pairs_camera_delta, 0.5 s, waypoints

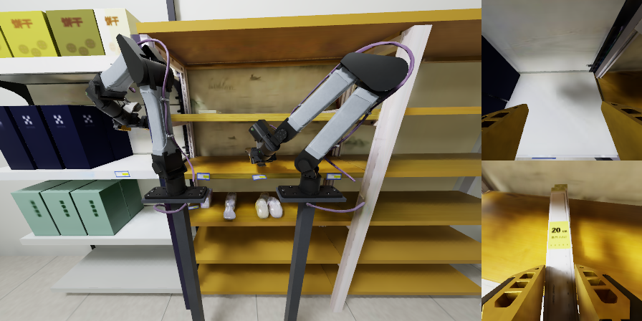R 85 -3 687, -15 29 94, 98 -9 19, 35. L -504 -161 709, 2 28 96, 100 -3 -1, 93. Camera 264, -2 -95 -31

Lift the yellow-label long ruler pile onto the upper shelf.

R: position x=-9 y=-7 z=-10 rotation rx=+0.9 ry=-1.2 rz=-0.1 grip=-35 | L: position x=+0 y=+0 z=+0 grip=+1
